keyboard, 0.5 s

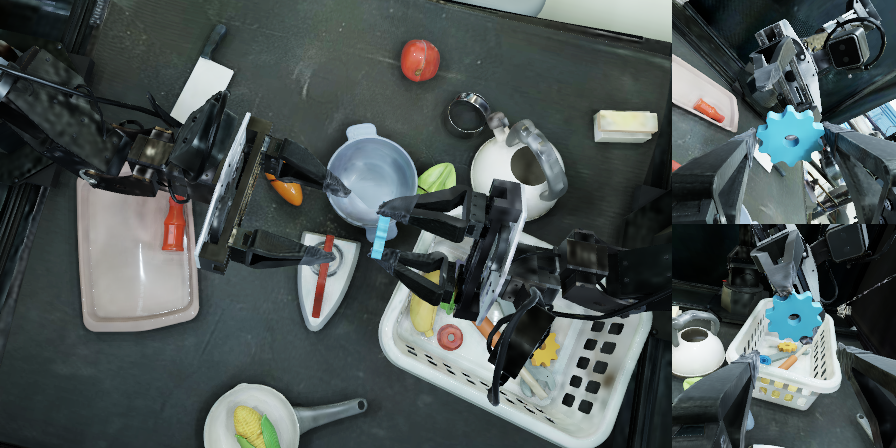R 2 523 86, 96 6 -27, -24 -25 -94, 60. L 50 512 74, -98 3 19, 8 -81 59, 51. Camera 753, 1 99 16, 100 -1 0

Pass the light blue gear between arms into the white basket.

R> a6 f13 w7 i5 e2 j4 L> d18 f15 s10 k1 q4 l5 x3
